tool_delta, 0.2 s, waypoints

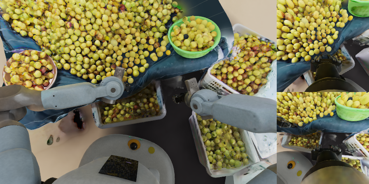R 200 939 214, -14 95 30, 94 4 33, 42. L -77 983 283, 9 94 31, 95 1 -30, 28. Camera 1357, 0 97 24, 100 0 0

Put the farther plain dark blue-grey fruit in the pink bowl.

R499500500500500500501 L501488469499502500495
